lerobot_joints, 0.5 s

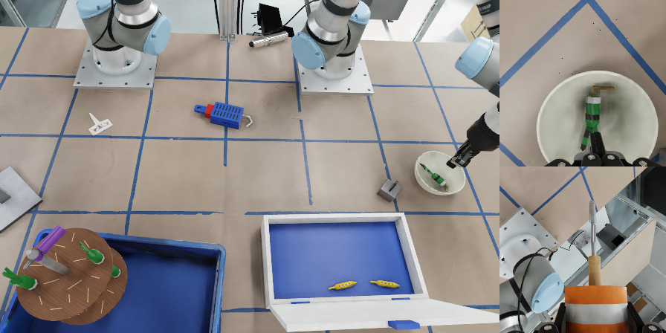R joints 67 -85 77 -34 -118 26, 293 -486 415, -80 -16 -57, -29 -73 61, 55. L joints -47 -100 -115 -56 89 -4, 453 603 101, 0 0 -100, 72 -69 0, 0. Camera 878 10 813, -50 6 -86, 2 100 6
{"right_j1.pos": 67.1, "right_j2.pos": -85.0, "right_j3.pos": 77.4, "right_j4.pos": -33.7, "right_j5.pos": -118.2, "right_j6.pos": 26.3, "right_grip.pos": 62, "left_j1.pos": -47.1, "left_j2.pos": -99.7, "left_j3.pos": -114.9, "left_j4.pos": -56.1, "left_j5.pos": 88.9, "left_j6.pos": -4.4, "left_grip.pos": 0}

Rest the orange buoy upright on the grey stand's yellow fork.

{"right_j1.pos": 79.6, "right_j2.pos": -77.0, "right_j3.pos": 72.1, "right_j4.pos": -30.9, "right_j5.pos": -125.4, "right_j6.pos": -9.2, "right_grip.pos": 16, "left_j1.pos": -47.1, "left_j2.pos": -99.7, "left_j3.pos": -114.9, "left_j4.pos": -56.1, "left_j5.pos": 88.9, "left_j6.pos": -4.4, "left_grip.pos": 0}
